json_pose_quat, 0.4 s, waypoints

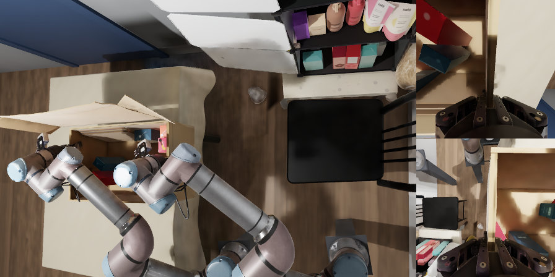R 485 312 555, 14 -2 -99, 10 99 -1, 12. L 612 774 554, 35 -4 -94, 11 99 0, 12. Camera 420 -268 1659, 10 36 -93, -12 -92 -37
{"right": {"position": [0.485, 0.312, 0.555], "rotation": [0.073, 0.051, 0.996, -0.006], "gripper": 0.012}, "left": {"position": [0.612, 0.774, 0.554], "rotation": [0.176, 0.055, 0.983, -0.008], "gripper": 0.012}}

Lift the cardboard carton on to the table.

{"right": {"position": [0.488, 0.335, 0.538], "rotation": [0.076, 0.052, 0.996, -0.005], "gripper": 0.000}, "left": {"position": [0.612, 0.798, 0.537], "rotation": [0.178, 0.054, 0.982, -0.007], "gripper": 0.000}}
